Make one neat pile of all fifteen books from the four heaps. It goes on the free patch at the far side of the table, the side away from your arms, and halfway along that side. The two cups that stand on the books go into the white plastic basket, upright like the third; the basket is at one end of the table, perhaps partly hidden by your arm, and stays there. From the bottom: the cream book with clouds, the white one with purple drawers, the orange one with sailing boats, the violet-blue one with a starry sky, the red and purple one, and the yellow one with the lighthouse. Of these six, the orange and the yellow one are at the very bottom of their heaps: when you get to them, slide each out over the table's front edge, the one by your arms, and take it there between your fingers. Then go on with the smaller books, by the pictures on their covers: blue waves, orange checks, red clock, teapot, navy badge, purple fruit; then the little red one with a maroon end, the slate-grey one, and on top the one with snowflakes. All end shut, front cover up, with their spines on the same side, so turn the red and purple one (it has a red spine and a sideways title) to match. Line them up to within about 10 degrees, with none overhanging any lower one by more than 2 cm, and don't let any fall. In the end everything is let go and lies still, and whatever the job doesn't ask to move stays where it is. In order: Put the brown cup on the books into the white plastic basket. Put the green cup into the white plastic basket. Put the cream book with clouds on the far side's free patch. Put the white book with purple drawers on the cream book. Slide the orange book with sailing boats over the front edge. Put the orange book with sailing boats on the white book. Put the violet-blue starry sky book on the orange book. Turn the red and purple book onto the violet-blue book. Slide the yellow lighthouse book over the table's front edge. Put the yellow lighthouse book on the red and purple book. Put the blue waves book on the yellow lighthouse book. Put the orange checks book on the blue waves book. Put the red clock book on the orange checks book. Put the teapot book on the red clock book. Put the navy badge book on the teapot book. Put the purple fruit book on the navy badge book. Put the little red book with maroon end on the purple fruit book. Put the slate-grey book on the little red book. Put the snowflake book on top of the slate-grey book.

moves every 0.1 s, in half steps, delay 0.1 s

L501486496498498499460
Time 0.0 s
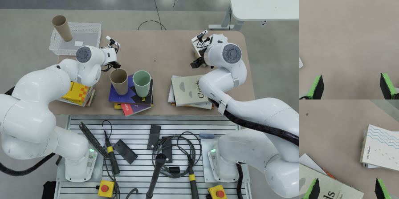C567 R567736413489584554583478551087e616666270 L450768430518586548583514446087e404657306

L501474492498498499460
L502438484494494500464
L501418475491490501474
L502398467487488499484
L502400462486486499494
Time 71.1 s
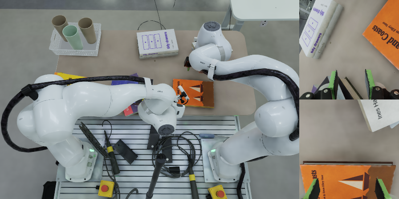C567 R568767413500600500600500492087e611657310 L524769386505555583557567452045e427661317

L508500490507504503500
L510500487507504505500
L507500488505502504500
L507500488506502502500
L505500493506502502500
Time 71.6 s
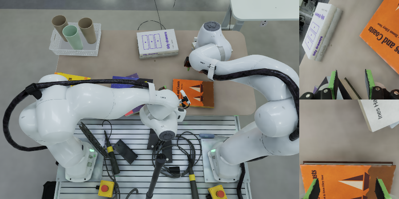C567 R568767413500600500600500492087e611657310 L526769383506551586553571454045e429661317

hold
hold
hold
hold
R502516501 L505498493504502501500
R501530503 L510496487507504505500
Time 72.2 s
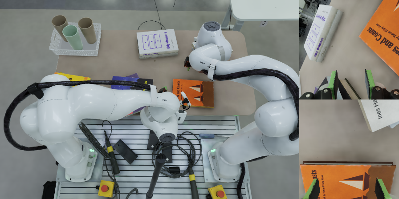C567 R568768413500600500600500492087e610658312 L527769383507549587552572455045e431662317

R500554504 L520494469518506509500
R500564506500502500500 L527492459525510514500
R502568505 L534492451528512515500
R503566503 L533492453529512513500
R500562500 L534488455531510514500
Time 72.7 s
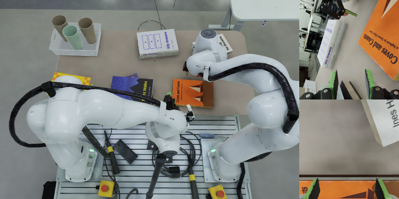C567 R568782414501600500600499491087e606658318 L533767374510534594540585465045e437664317

R500560500 L535492449530512516500
R498538489 L535490449530512516500
R499516476 L534488451530512516500
R501498460500508500500 L532494450528512517500
R504496450500514500500 L534502447526512516500
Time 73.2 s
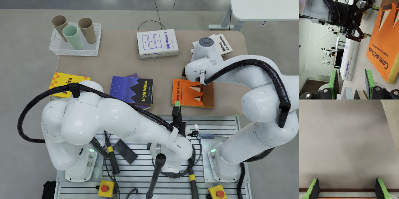C567 R568793410500600500599500488087e604659321 L542764359520507598522597489045e450672317

R505498444500514500500 L530512450519512516500
R504498446502514501500 L528522451512512518500
R504500446503516499500 L523528453508512518500
R502502445501516498500 L521528452506512517500
R499500446500514500500 L519542458505510515500
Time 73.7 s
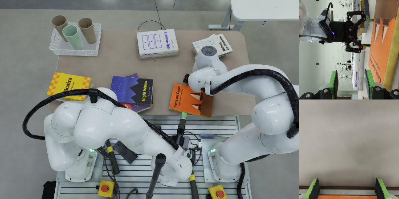C567 R569793396500600500597500474087e610657311 L549770346531500595506600498045e459679314

R498498450500514500500 L517548468505508510500
R500498468500508500500 L510532487502502505500
R496500471500504500500 L504528495
R495500474500504500500 L503528499499500502500
R493500467500504500500 L500540496
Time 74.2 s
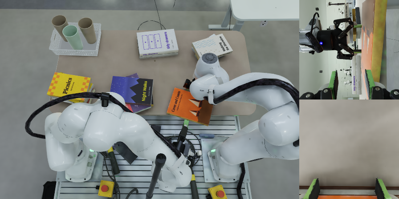C567 R568793388500600500594500467087e613657304 L551780342534501594500600499045e465684313

R494498476 L501530496
R498500489 L501516498
R500500496 L500514500
R500500496 L500516500
R500500496 L503516499
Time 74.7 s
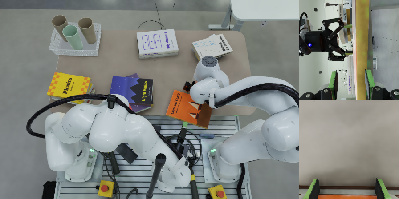C567 R568792386500600500594500466087e614657302 L551786341534501594500600499045e468688314

R500500496 L501514498
R500500496 L500514500
R500500496 L500512500
L501506498
hold
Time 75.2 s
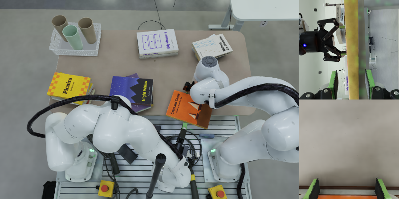C567 R568792385500600500594500466087e614658302 L551789341534501594500600499045e470690314

hold
hold
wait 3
R504496512 L503500510
R508492524 L506500517
R509466527 L513500533
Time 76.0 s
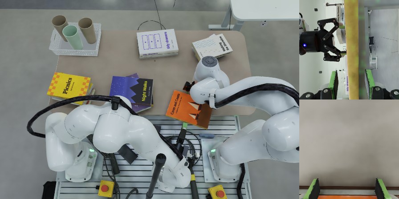C567 R568791387499600500594501466087e615658301 L552789343534500594500600500045e470691314

R509444521 L518500541
R504428523501498503460 L516500541
R505432530502498505460 L514500529
R505446532500496506461 L510500519
R501454541500494511472 L507500509502502501460
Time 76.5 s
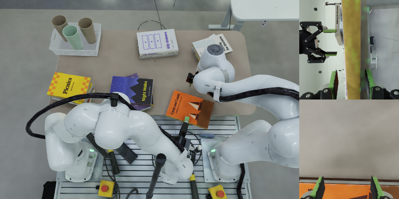C567 R569777393497600501594503467069e618658297 L555789351534500594500600500045e470691317

R498456555503492514482 L502500505500502500460
R499476540503494510492 L501500498500500500460
R498478538502494511500 L501500498500500500468
R495470547503490514500 L500498500500500500478
R501458565504490519500 L500498500500500500478
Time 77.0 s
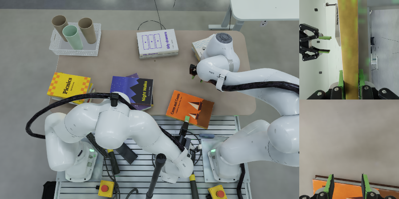C567 R568768403486599503595514473046e619658299 L555789352534500594500600500021e470691317

R497462563502490516500 L500498500500500500478
R494464560504490517500
R496460559504490517500
R500460560504490519500
R496462561504490519500
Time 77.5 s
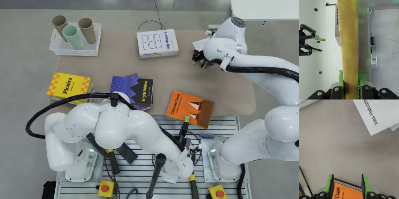C567 R568756419468595504593532483046e618658306 L555789352534500594500600500021e470691317

R498480538501494509500
R498482532502496507500
R498480533503494508500
R502476539503494510500
R502488527500496506500
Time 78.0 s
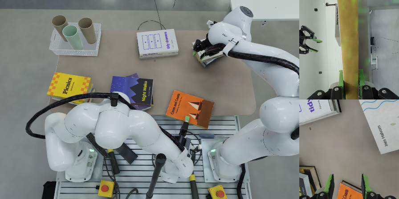C567 R567750428459591504591541489046e616658312 L555789352534500594500600500021e470691317

R498490523502498505500
R499490519502498505500
R501490520
R502494518501498503500
R502494518501496503500
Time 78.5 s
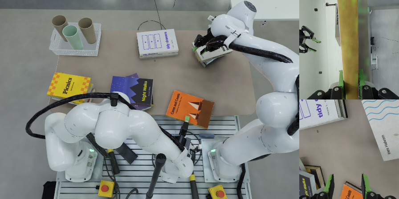C567 R567747432456590504589544491046e614658315 L555789352534500594500600500021e470691317

R502494516500496504500
R502492518
R499496513501500503500
R500500506
R503502503
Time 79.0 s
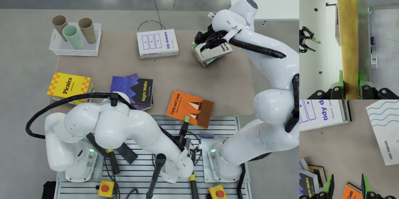C567 R566745435453588503588547492046e613658318 L555789352534500594500600500021e470691317

R503502503
R502502505
R502502505
hold
hold
hold
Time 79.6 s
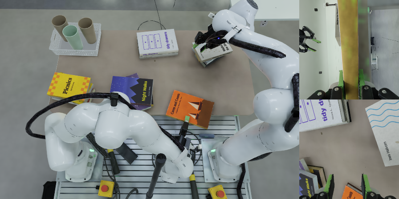C567 R567746435453588504588547492046e613658318 L555789352534500594500600500021e469690317

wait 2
L500490500
L501482503
L500460504
L499446508
L494436526497496501490
L490438541497492501490
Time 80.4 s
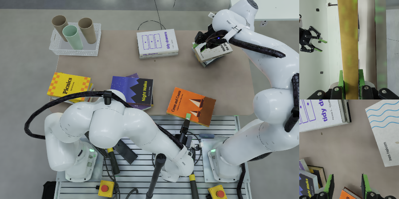C567 R567746435453588504588547492046e613658318 L555778354534499594500600501021e465685317

L484462558497488501490
L482480562496488500490
L482492562496488500490
L484486564496488500490
L484486564497486501490
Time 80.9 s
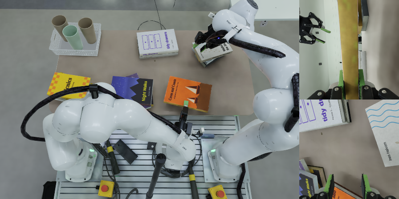C567 R567746435453588504588547492046e613658318 L551770370523501597500600499021e458679321

L482488562496486500490
L482490562496488500490
L482488562496488500490
L481488566497488501490
L482492564497488501490
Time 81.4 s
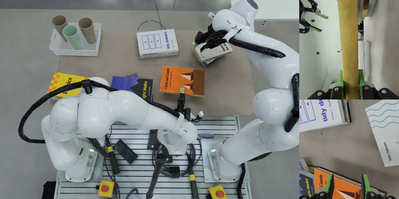C567 R567746435453588504588547492046e613658318 L545767388511504599500600496021e455677325

L480494563496490499490
L480494563496490499490
L478494562497492501490
L478496562497492501490
L476496562498492499490
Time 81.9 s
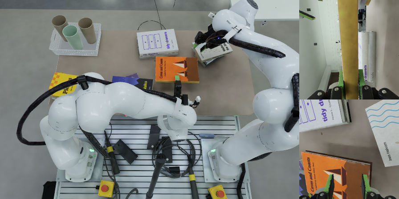C567 R567746435453588504588547492046e613658318 L539765404502505600500600495021e453677329

L477496564498492499490
L476498562498494499490
L476502562498494499490
L472500562
L473502563498496499490
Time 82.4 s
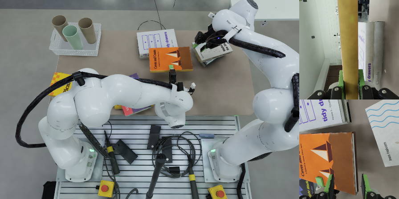C567 R567746435453588504588547492046e613658318 L531764421495506600500600494021e450676334

L472504560498496499490
L472502560498494499490
L474502561
L473504563498496499490
L474504561498496499490
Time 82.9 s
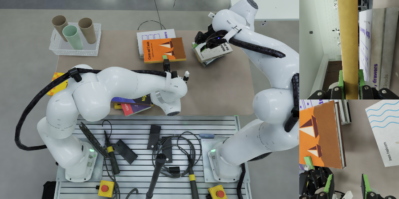C567 R567746435453588504588547492046e613658318 L523765435491507599501600493021e448677338

L479504554498496499490
L488504536
L492512527500498500490
L496520522
L496522522
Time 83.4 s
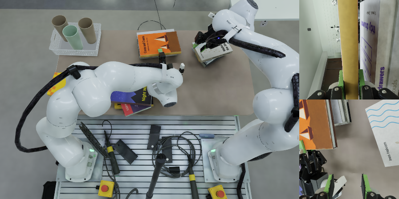C567 R567746435453588504588547492046e613658318 L518767446488508599500600492021e447678342

L496516520
L500506511
L504508506
L503514503
L502518505
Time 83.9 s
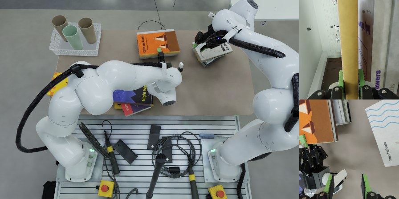C567 R567746435453588504588547492046e613658318 L517770449488508599500600492021e448680344

L502516505
L502514505
L503510503
L503506503
L504506501
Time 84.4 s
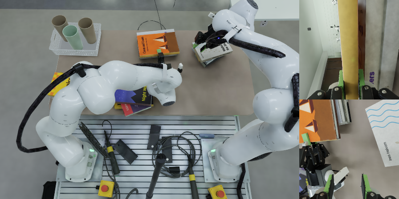C567 R567746435453588504588547492046e613658318 L516772450488507599500600493021e450682345

L504506501
L504506501
L502506501
L500506500
L500504500
L500504500
L500504500
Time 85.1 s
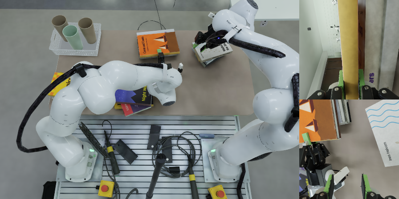C567 R567746435453588504588547492046e613658318 L517772450488508599501600493021e450682345

hold
hold
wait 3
L500500500498498499539
L500500500498498499539
L500500500499500502538
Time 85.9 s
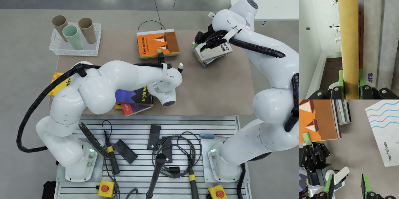C567 R567746435453588504588547492046e613658318 L517774450488510599502600490031e450682345

L500492500504500501529
L501494498502500501519
L501498498500500500510
hold
hold
